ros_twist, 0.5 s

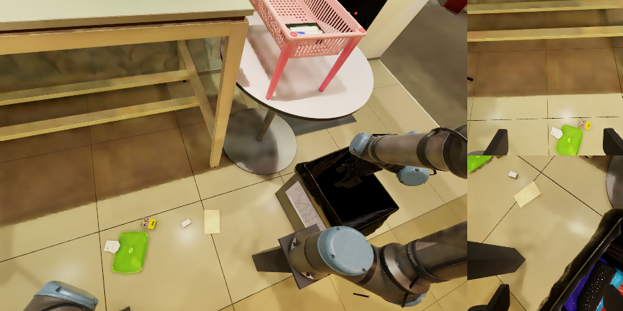R 217 -665 615, 8 40 -91, 65 -71 -25, 87. L 371 439 1053, 48 0 -88, -2 -100 -1, 88. Camera 86 -14 1394, 40 -29 -87, -34 -93 15

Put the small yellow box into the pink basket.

right_twist: {linear: {x: 0.127, y: 0.102, z: -0.093}, angular: {x: -0.07, y: 0.02, z: 0.11}}
right_gripper: {position: 0.088}
left_twist: {linear: {x: 0.000, y: 0.000, z: 0.000}, angular: {x: 0.00, y: 0.00, z: 0.00}}
left_gripper: {position: 0.088}
